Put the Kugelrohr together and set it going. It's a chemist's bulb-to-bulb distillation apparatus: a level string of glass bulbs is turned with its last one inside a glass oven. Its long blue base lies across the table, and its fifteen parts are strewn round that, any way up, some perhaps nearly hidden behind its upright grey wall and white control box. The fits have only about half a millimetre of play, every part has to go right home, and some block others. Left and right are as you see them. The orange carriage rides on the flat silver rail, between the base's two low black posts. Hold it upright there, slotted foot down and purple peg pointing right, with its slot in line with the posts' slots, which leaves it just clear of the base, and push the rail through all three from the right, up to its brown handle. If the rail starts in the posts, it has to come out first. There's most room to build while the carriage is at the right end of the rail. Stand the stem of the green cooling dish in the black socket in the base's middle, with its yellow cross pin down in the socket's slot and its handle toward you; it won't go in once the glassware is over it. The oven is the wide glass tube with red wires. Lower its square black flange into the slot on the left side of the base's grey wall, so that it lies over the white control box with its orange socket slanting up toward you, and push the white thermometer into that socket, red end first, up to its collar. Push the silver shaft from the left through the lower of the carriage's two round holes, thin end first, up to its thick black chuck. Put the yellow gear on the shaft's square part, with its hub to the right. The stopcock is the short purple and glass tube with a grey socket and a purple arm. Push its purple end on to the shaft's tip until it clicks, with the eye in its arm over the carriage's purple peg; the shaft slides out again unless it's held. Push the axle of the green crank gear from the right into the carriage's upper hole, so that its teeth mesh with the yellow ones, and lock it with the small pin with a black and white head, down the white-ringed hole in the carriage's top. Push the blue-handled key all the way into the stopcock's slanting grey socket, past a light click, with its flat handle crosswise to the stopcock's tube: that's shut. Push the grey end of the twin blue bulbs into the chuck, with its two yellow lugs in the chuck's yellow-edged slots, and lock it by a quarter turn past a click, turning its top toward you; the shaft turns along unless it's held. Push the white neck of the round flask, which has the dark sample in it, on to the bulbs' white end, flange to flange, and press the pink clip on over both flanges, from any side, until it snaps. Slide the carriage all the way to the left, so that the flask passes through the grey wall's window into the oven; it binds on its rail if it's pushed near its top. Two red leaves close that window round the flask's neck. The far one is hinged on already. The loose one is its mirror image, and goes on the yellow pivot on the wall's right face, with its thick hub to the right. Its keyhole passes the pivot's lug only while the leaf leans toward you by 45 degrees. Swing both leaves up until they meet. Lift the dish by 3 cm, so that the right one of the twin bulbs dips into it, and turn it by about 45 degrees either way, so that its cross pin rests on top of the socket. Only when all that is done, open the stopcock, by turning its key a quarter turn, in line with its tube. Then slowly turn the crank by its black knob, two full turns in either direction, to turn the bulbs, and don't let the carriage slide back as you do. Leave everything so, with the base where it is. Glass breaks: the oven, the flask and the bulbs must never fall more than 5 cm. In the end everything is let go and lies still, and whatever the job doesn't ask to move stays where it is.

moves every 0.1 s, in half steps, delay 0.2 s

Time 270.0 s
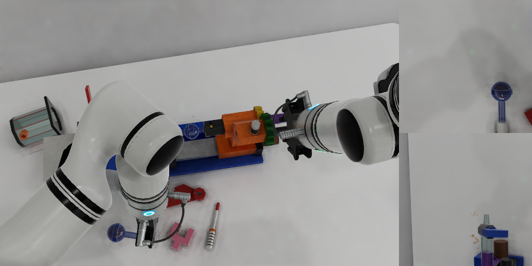C563 R535660331494589545514546412025e541534281 L481678296494600500515500599023e450604260

L480522501
L463542502
L467532501500500502500
L475530502
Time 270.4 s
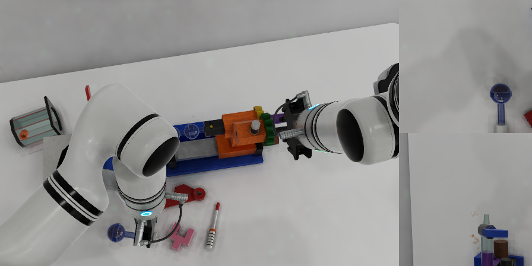C563 R535660331494589545514546412025e541534281 L479681296495600501516500599023e449605260

L477534503e478496497
L474534500e476496496
L484526501
L492524499
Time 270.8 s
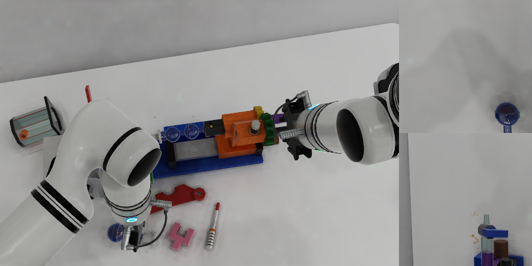C563 R535660331494589545514546412025e541534281 L474688297494600501516500599023e446606258

L496520497
L500518498
L500514498
L500514498e493494505
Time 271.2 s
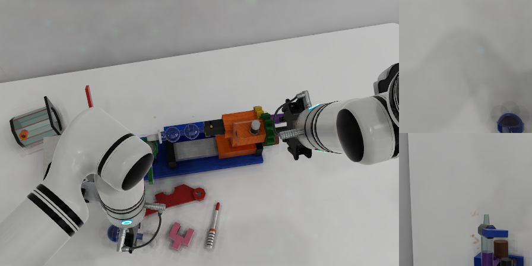C563 R535660331494589545514546412025e541534281 L472692297494600501516500599023e445606257

L498516498e493492505
L495512503
L498508502
L500502500500500500477
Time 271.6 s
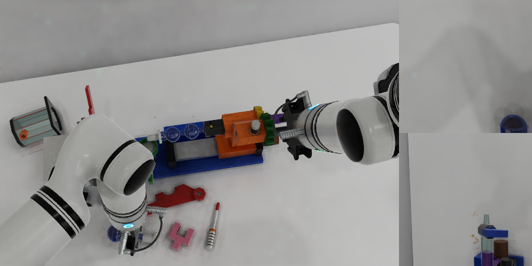C563 R535660331494589545514546412025e541534281 L472695297494600501516500599023e445605257

L502500498500500500477
L502500498500500500488
L500500498500500500490
L500502498500500500490
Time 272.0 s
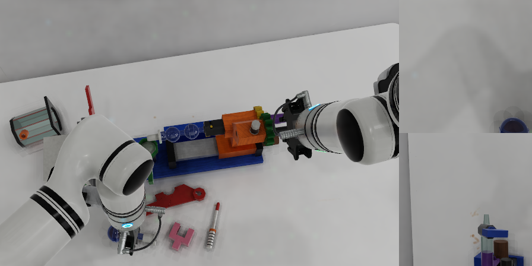C563 R535660331494589545514546412025e541534281 L472696297494600501515500599010e445605257

L500502500500500500490
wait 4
R494462485498498502500 L500466500
R490426470497496504500 L500430498
R463432490498486514500 L505426523512498502490
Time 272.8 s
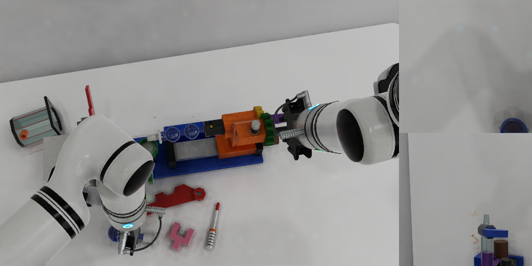C563 R536659331494589545514545412025e542533281 L472695297494600500515500599010e444605258

R442454509495476521500 L507438544524498504490
R468476513496488514500 L505466531516500502490
R477482515498492510500 L496482540510506504490
R464486509496486512500 L488486561512508504490
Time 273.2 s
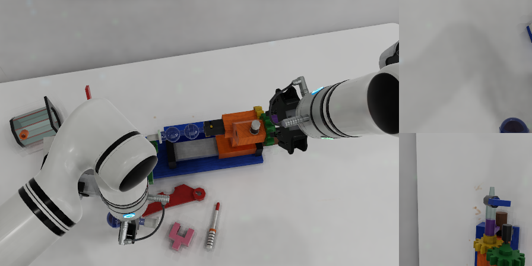C563 R528648329481589541519544412025e553523281 L474682301493599509514492599010e442603259

R461482518496486515500 L490482577516510502490
R478488513496492510500 L492488551510506502490
R480488513497492508500 L492486551510504502490
R464486513496484512500 L490484565512506502490
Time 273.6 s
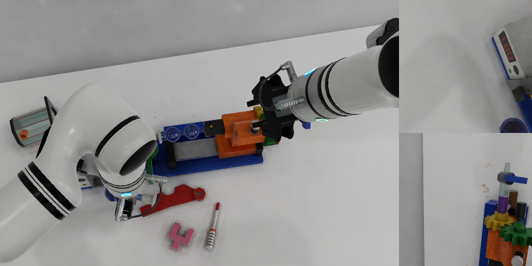C563 R521645331470588536523544413025e562524284 L472680311492598517520485597010e443600262

R461482518498484514500 L488480577516508502490
R482490513497492508500 L492486549510504504490
R470486513496488512500 L490486539501488494490
R449478516495478519500 L487482546496474485490
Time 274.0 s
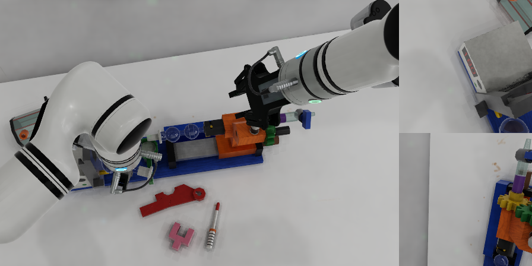C563 R514642333460586531527543414025e570527287 L470677323491597524524478595010e443597265

R450476523493480521500 L486482538498470486490
R464484521493486517500 L493486521500476488490
R468492513494486513500 L496492512500480490490
R481500503495492505500 L496494510499488496490
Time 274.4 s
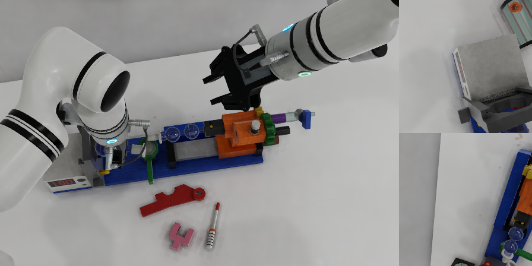C563 R505637336447582522533544416025e578534290 L468675330495597522508478597010e445593268

R485498504497494504500 L501494506503492496490
R480494501497492506500 L503494507505490497490
R481494505497492508500 L499498504505490497490
R484498501497492506500 L499498504505492497490
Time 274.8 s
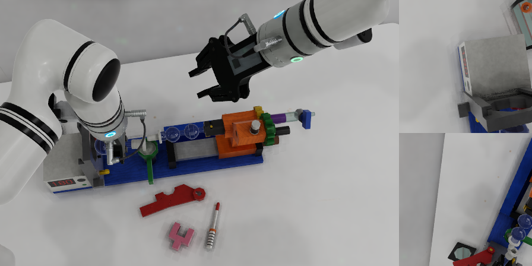C563 R500635338440578515536544418025e579540292 L468674331497598522496478598010e445592268

R488500502497494504500 L499498504504494499490
R486498502499496504500 L497498504504492499490
R486498502499496504500 L499498504502492498490
R486496502497494506500 L499498504502494498490
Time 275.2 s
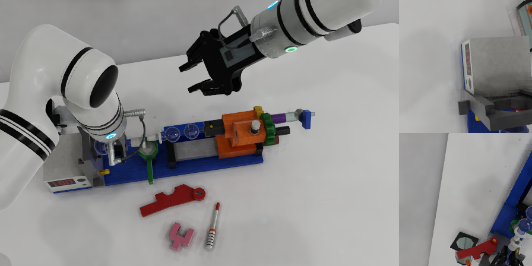C563 R496634339436576512538545419025e579544293 L468674332498597524490476596010e444594267

R492498501 L501496504
L502498502
R498502498
hold
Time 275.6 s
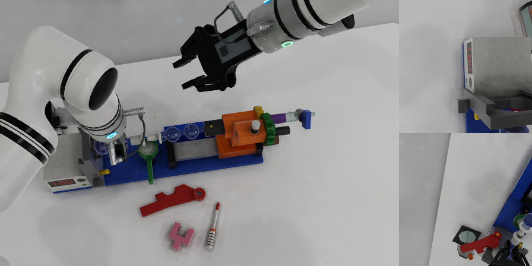C563 R495633340433574509538545419025e578547294 L468674332498597525486475596010e444594267

hold
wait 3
L504496501500500502490
L508494501499500504490
L506496501
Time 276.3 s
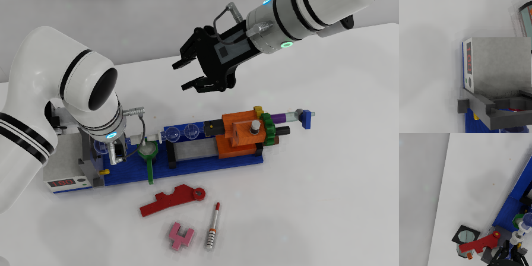C563 R494633339433574509539545419025e578547294 L468673332497597525486475596010e444594267

hold
hold
hold
L504500501
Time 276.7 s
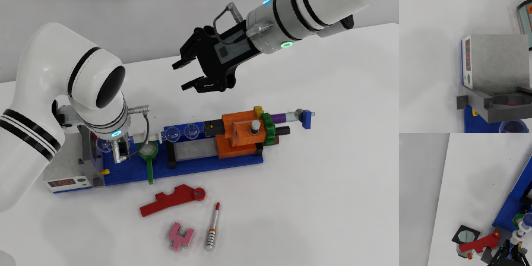C563 R494633339433574509539545419025e578547294 L469673333496597525486474596010e445594268

L512500502
L512500502
L516500502
L522498503
L524498504
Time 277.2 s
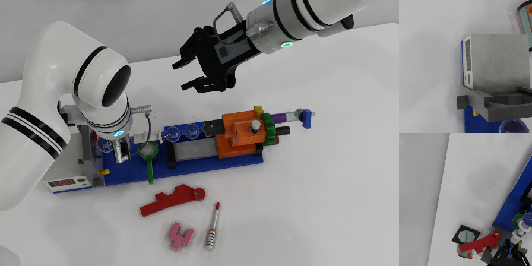C563 R494633339433574509539545419025e578547294 L469673333495597525486475596010e446593268

L528498502
L534498503
L536498504501504494490
L540498504501504492490
